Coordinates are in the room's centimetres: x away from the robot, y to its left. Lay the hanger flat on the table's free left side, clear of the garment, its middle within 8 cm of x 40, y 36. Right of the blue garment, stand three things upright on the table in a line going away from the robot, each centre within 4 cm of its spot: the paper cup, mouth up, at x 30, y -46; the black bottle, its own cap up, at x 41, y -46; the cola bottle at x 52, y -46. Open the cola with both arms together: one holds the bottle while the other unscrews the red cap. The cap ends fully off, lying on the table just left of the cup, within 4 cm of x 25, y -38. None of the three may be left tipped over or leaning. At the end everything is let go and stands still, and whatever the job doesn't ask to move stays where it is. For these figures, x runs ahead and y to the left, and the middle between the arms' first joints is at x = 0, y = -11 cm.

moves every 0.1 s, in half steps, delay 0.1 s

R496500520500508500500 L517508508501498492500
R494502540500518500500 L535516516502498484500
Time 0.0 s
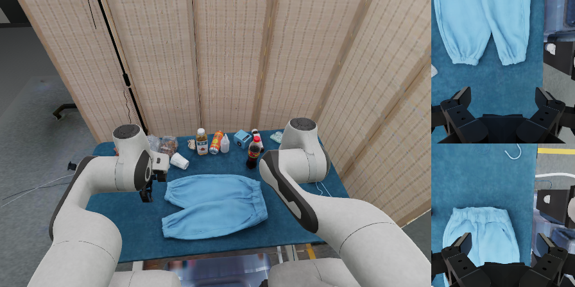C550 R562697363503600500509499400085e572613246 L439695357499600503504503400085e446613237

R487504589500540500500 L581538534504496464500
R478508632500560502500 L618562548505494448500
R470514670498574504500 L643582559505492436500
R466520694493582505500 L654594564505492430500
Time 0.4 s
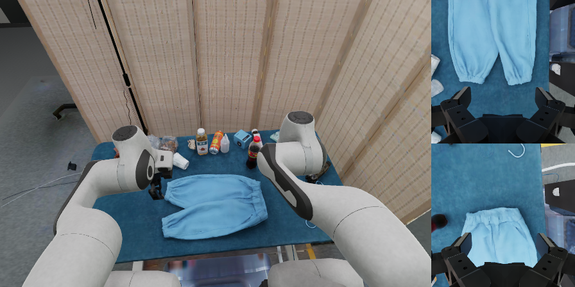C550 R561695373503600503490504401085e570610254 L451698362516598507507506400085e444611240

R463524705493586505500 L656598566503492428500
R462526711493588505500 L656598568503492430500
R462526713493588507500 L652598570505492430500
R462522711495588506500 L647596571505492434500
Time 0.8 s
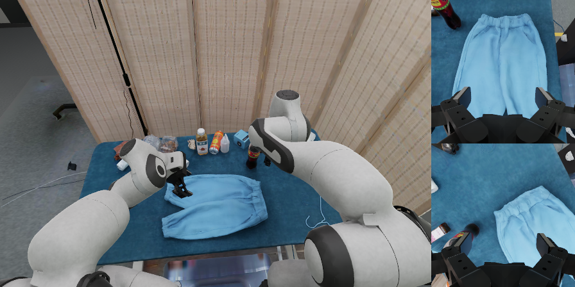C550 R557696399503600503450504413085e567605281 L477709372553584513514506401085e437607256

R474518656494564503500 L601576557503494456500
R479518649494562501500 L602574567505492456500
R481514649494566501500 L615572578507492448500
R484508633494560499500 L636576584510492439500
